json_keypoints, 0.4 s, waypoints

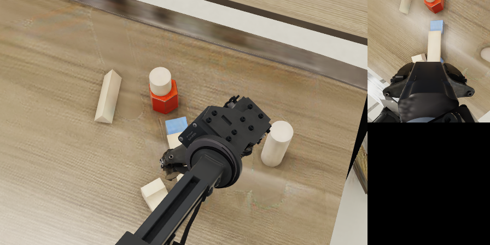R 292 -20 100, -4 30 -95, 51 -82 -27, 50. Camera 65 -82 750, 39 13 -91, 32 -95 0
{"arm": {"points": [296.2, -55.5, 213.9, 274.2, 9.0, 109.2, 309.8, -48.3, 89.9]}}

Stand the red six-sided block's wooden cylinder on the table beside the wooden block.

{"arm": {"points": [397.8, 58.6, 230.2, 378.5, 91.5, 111.1, 417.6, 33.2, 109.4]}}
